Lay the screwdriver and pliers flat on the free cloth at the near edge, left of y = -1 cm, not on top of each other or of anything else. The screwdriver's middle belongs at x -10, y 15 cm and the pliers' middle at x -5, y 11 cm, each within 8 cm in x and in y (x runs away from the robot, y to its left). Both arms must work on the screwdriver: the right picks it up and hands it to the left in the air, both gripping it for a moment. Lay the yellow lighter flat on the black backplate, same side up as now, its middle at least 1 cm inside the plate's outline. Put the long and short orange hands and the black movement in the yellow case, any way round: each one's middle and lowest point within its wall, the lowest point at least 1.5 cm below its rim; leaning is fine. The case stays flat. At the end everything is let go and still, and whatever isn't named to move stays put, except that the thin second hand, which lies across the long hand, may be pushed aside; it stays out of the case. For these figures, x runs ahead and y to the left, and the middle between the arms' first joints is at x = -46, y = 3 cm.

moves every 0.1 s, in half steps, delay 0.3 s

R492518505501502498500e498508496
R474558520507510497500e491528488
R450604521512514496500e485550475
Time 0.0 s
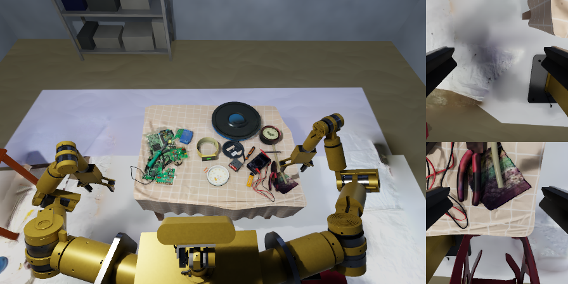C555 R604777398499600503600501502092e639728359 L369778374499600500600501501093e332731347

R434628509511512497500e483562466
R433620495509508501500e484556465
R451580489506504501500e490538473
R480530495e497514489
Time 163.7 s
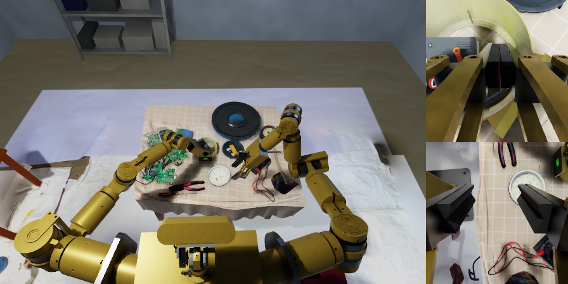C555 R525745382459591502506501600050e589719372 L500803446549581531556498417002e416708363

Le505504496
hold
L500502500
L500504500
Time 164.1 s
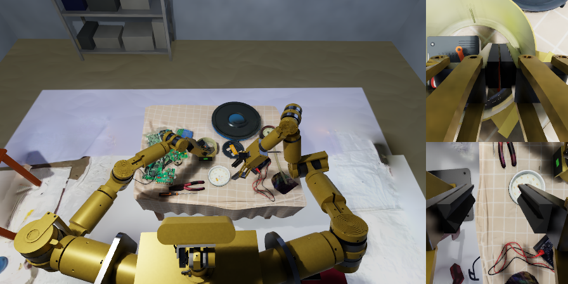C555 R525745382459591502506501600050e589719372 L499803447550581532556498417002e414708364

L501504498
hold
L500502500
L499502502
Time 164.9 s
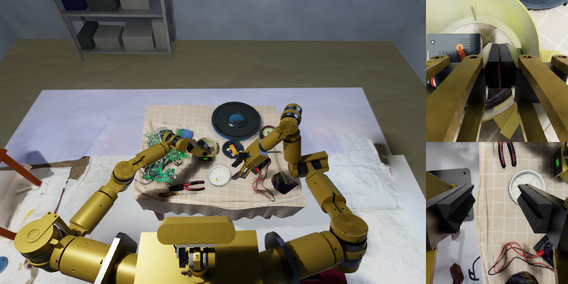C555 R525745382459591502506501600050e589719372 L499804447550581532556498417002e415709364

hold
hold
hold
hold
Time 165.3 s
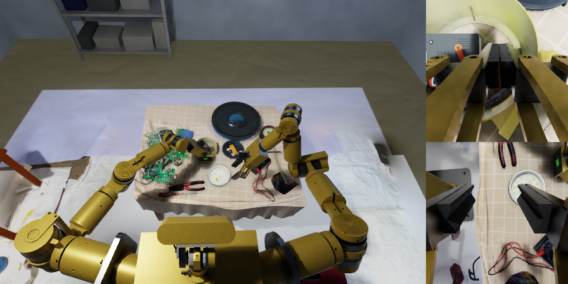C555 R525745382459591502506501600050e589719372 L500804447550581531556498417002e415709363

hold
L501502498500500500514
L500500500500500500508
L500500500500500500506
Le509504493
Le509504493
Le510502495
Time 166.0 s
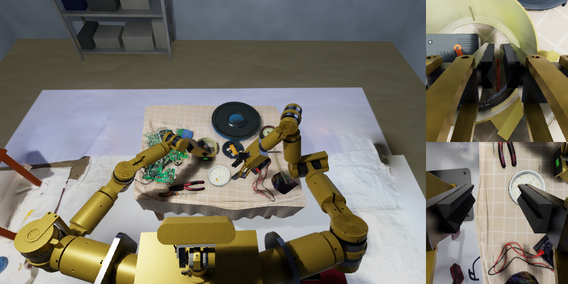C555 R525745382459591502506501600050e589719372 L500804446550581531556498417010e415709363

L500496500e507498497
L499494502e503496499
L500494500e501494503
L499492502
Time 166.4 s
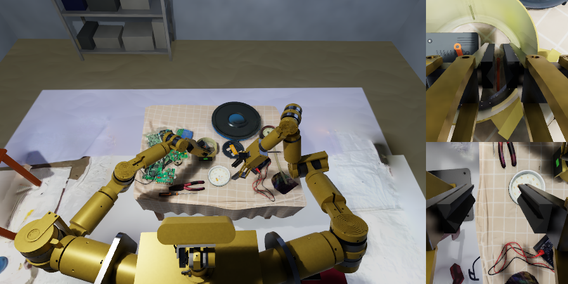C555 R525745382459591502506501600050e589719372 L500804446550581531556497417010e414709364

L498494503
hold
hold
hold
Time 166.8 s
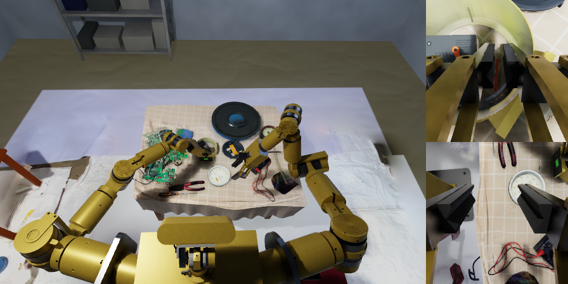C555 R525745382459591502506501600050e589719372 L500803446550581531556497417010e414708364

hold
L500492500
L500486500
L499480502
L499480502
L498480503
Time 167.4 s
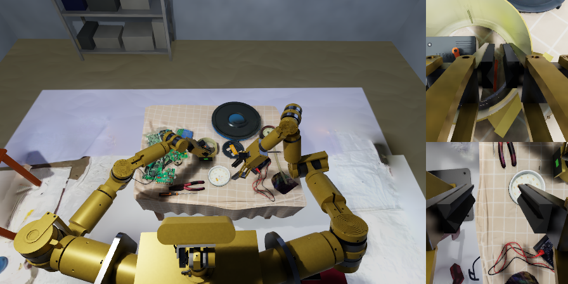C555 R525745382459591502506501600050e589719372 L501802445550581531556497417010e413707365

L498480503
L497468501
L496456500
L495448501
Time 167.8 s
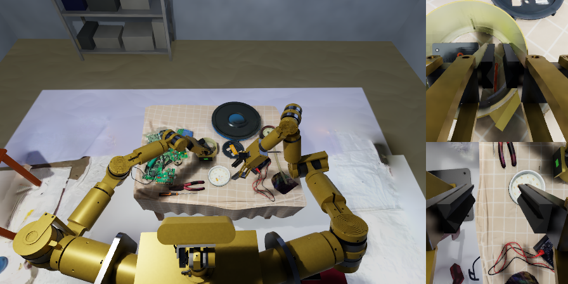C555 R525745382459591502506501600050e589719372 L500798446550581531556497417010e410702367

L495448501
L488442497500502500540
L482438491500500500540
L478436489503500499530
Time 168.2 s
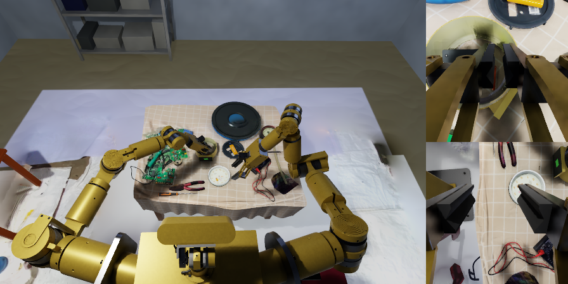C555 R525745382459591502506501600050e589719372 L500789445550581531556497417010e405695370

L477436491503502499511
L477436491
L480436490
L489460496
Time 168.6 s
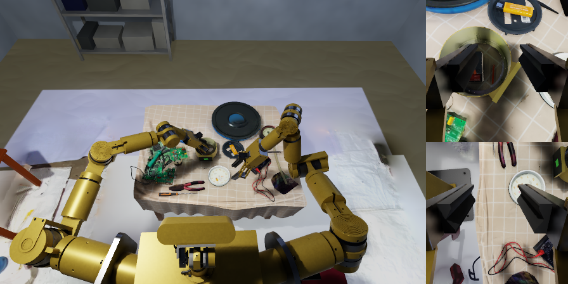C555 R525745382459591502506501600050e589719372 L496777442550581530555497417050e397684372

L496484502
Le496508502
hold
hold
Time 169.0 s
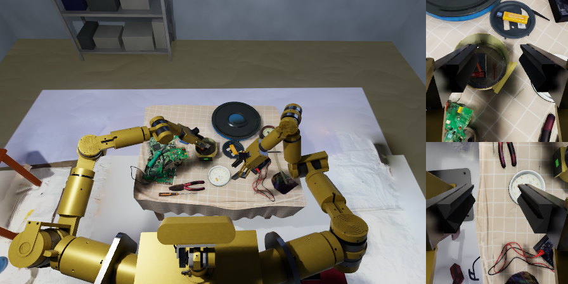C555 R525745382459591502506501600050e589719372 L494769440551581531555497417050e392677372

hold
hold
hold
hold
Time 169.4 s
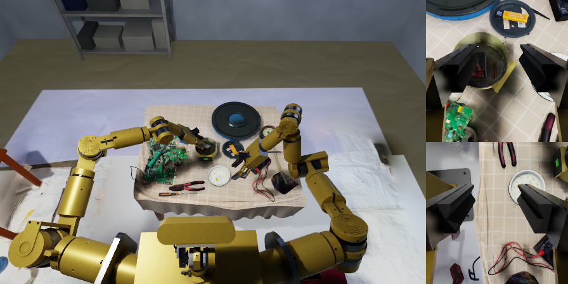C555 R525745382459591502506501600050e589719372 L493769440550581531555497417050e392678372

hold
hold
hold
hold
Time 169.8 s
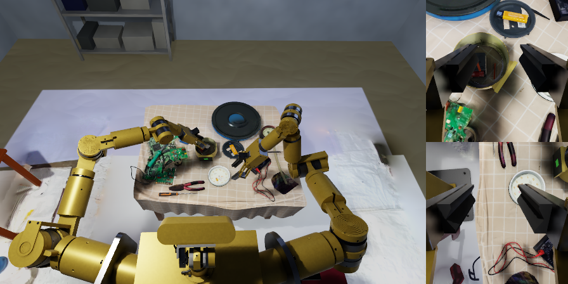C555 R525745382459591502506501600050e589719372 L494769440550581531555497417050e392678372

hold
hold
hold
hold
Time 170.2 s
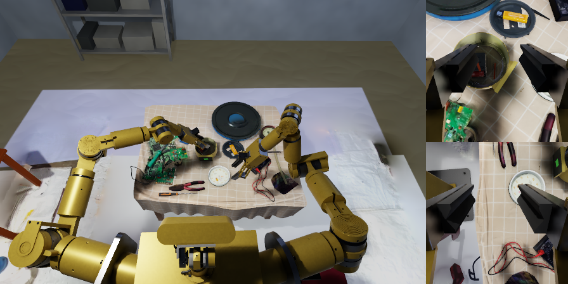C555 R525745382459591502506501600050e589719372 L494769440550581531555497417050e392678372

done
